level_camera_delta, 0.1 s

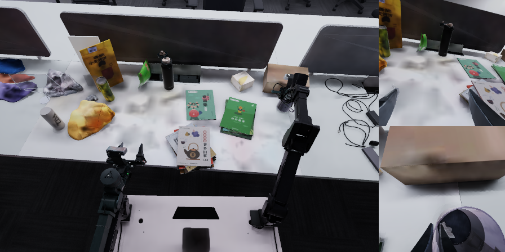R 524 876 768, 13 77 62, 98 0 -21, 10. L -241 811 416, 15 4 99, 97 -18 -14, 88. Camera 978, 1 84 54, 100 -1 0

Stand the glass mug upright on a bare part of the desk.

R502516501500500501490
